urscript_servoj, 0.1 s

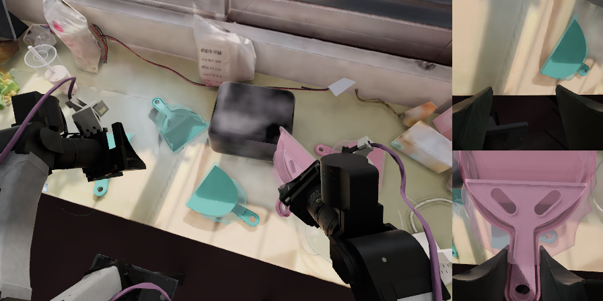R joints 26 69 63 -43 3 49, 277 -74 193, 61 23 -76, -25 -85 -46, 32. L joints 34 75 64 -61 30 3, 244 291 158, 49 -28 -83, 31 -83 46, 70. Camera 101 14 702, 41 12 -90, 28 -96 0
servoj([0.4562, 1.2063, 1.0979, -0.7553, 0.0571, 0.8584]) # right
rq_move(161) # right
servoj([0.5887, 1.3143, 1.1187, -1.0732, 0.5289, 0.0606]) # left
rq_move(49) # left

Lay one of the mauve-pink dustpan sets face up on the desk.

servoj([0.5389, 1.1764, 0.9943, -0.7513, 0.2442, 0.8348]) # right
rq_move(255) # right
servoj([0.6661, 1.3243, 1.0737, -1.0038, 0.4225, 0.2010]) # left
rq_move(51) # left
